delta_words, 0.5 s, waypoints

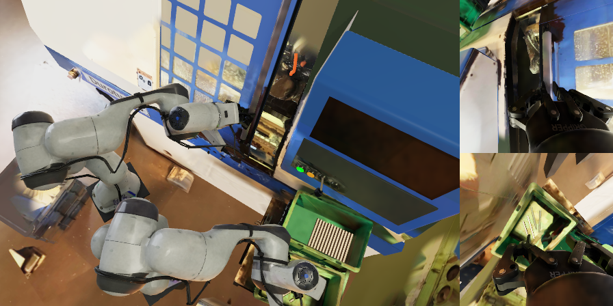R 208 1193 58, 4 100 4, -26 -3 97, 88. L 73 972 599, 65 63 43, -60 7 80, 24. Camera 1417, 0 91 41, 100 0 0

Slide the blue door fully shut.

R left 7 up 7 near 5 tipnear 2 cw 1 open 1 L right 84 up 1 near 57 tipnear 1 close 24
